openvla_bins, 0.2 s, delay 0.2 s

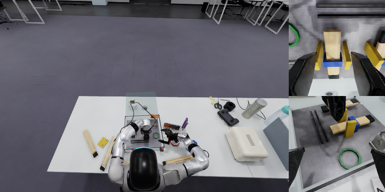R 122 295 962, -84 7 54, 34 -71 61, 79. L 8 288 1000, -4 57 82, -100 3 -7, 42. Camera 1027, 2 -65 -76

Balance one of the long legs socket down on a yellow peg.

128 128 128 128 128 128 240 128 128 128 128 128 128 126
